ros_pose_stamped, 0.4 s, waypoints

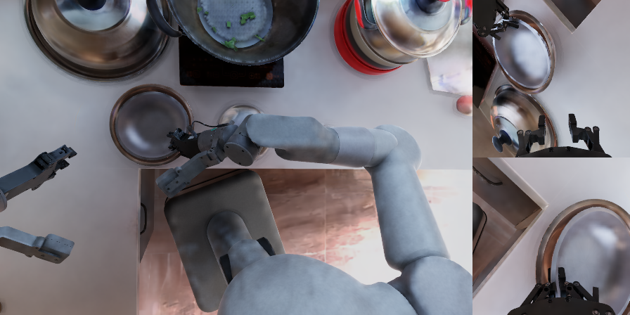R 389 91 70, 14 52 -84, 86 36 36, 5. L 430 301 173, 25 -52 -82, -34 74 -58, 31. Camera 356 82 766, -6 -18 -98, -32 -93 19
right_pose: {position: {x: 0.3893, y: 0.0906, z: 0.0699}, orientation: {x: -0.499, y: -0.820, z: -0.269, w: 0.076}}
right_gripper: {position: 0.0051}
left_pose: {position: {x: 0.4302, y: 0.3007, z: 0.1728}, orientation: {x: -0.206, y: 0.931, z: -0.295, w: 0.067}}
left_gripper: {position: 0.0312}

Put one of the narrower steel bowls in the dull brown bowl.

right_pose: {position: {x: 0.3897, y: 0.0882, z: 0.0713}, orientation: {x: -0.499, y: -0.820, z: -0.269, w: 0.076}}
right_gripper: {position: 0.0212}
left_pose: {position: {x: 0.4301, y: 0.3007, z: 0.1728}, orientation: {x: -0.206, y: 0.931, z: -0.294, w: 0.066}}
left_gripper: {position: 0.0318}
